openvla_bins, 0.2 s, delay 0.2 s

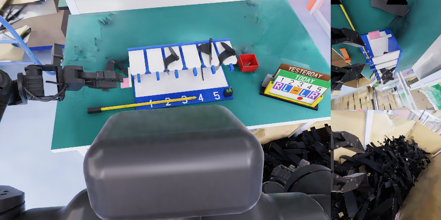R 544 255 895, 64 8 77, -33 93 17, 63. L -166 -99 769, 81 -2 59, 57 -23 -79, 52. Camera 775, 0 -50 -87

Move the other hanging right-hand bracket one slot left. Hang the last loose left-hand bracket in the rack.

113 125 111 128 128 127 165 119 122 141 127 104 140 123
